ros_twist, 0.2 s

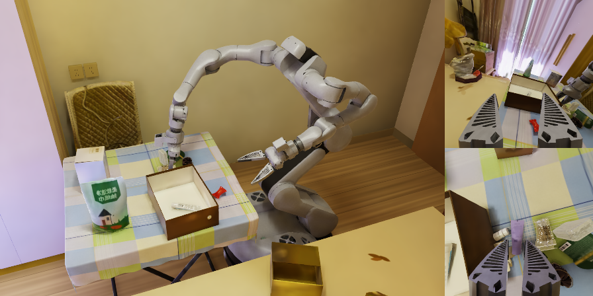R 608 -114 48, 19 1 -98, -27 -96 -7, 43. L 345 247 237, 94 -3 -34, 8 -95 30, 119. Camera 910 1480 1286, -29 -77 -56, -94 35 0

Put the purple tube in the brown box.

right_twist: {linear: {x: 0.013, y: 0.003, z: -0.039}, angular: {x: 0.06, y: 0.01, z: -0.01}}
right_gripper: {position: 0.045}
left_twist: {linear: {x: 0.000, y: 0.000, z: 0.000}, angular: {x: 0.00, y: 0.00, z: 0.00}}
left_gripper: {position: 0.119}
